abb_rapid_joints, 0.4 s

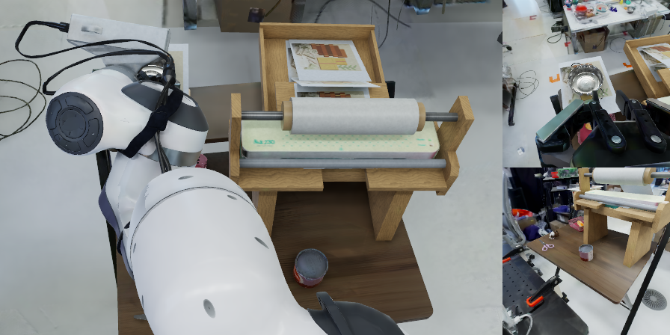R joints 48 32 -29 -95 -45 161 -104, 769 298 378, 76 -11 -64, -16 -99 -2, 33. Camera 136 190 1093, 54 -7 -84, -4 -100 6
MoveAbsJ [47.9,32.5,-29.2,-94.8,-44.5,160.9,-103.8], vmax, fine, tool0;
g_MoveTo 32.6;

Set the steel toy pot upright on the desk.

MoveAbsJ [48.3,35.1,-28.0,-95.2,-43.7,160.0,-102.8], vmax, fine, tool0;
g_MoveTo 32.4;
